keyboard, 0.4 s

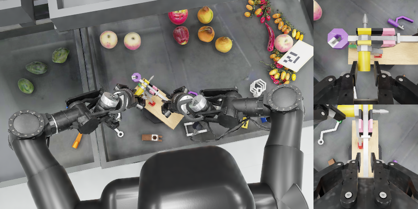R 39 1080 274, -38 87 32, 63 -1 78, 22. L -76 1082 297, 30 87 38, 79 0 -62, 31. Camera 1314, 0 97 23, 100 0 0

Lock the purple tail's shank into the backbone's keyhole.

R> d38 f4 w27 i1 e7 j5 L> a7 r22 s10 x1
